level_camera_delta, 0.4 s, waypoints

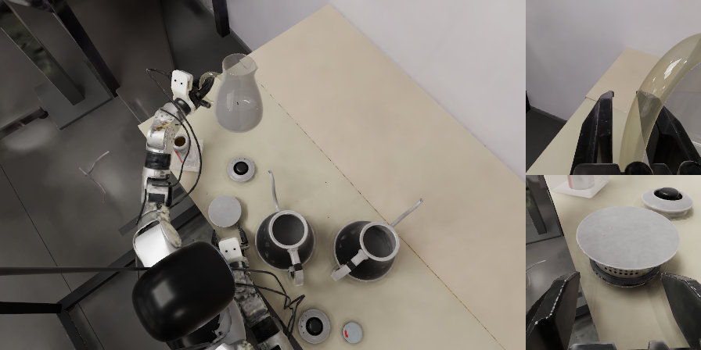R -98 965 201, -26 32 91, 96 0 28, 60. L -144 811 584, 54 13 83, 84 -13 -52, 15. Camera 996, 0 94 35, 100 0 0

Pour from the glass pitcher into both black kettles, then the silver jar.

R500500500500500500501 L456460498510500498485
